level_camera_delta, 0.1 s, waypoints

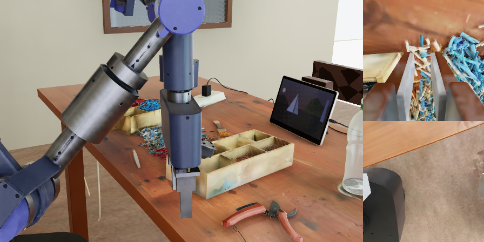R 2 342 659, 3 100 1, 15 1 -99, 90. L -9 395 1378, 0 100 1, 67 1 -74, 13. Camera 452, 0 30 95, 100 -1 0

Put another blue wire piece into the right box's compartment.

R498502503 L501515502500500500503
